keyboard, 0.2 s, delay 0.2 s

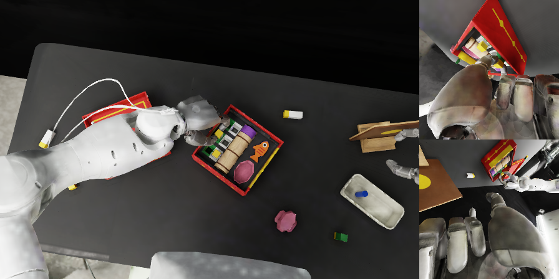R 408 791 124, -59 77 26, -41 0 -91, 47, tips -54 -66 198, -50 -123 198, -26 -77 96, -8 -80 90, 10 -87 79. L 23 951 199, 34 92 -16, 52 -4 85, 15, tips -44 84 190, -43 107 192, -25 79 99, -6 81 93, 14 87 84. Camera 1030, 0 98 19, 100 0 0

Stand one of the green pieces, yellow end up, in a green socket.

R> z2 L> d1 f2 x15
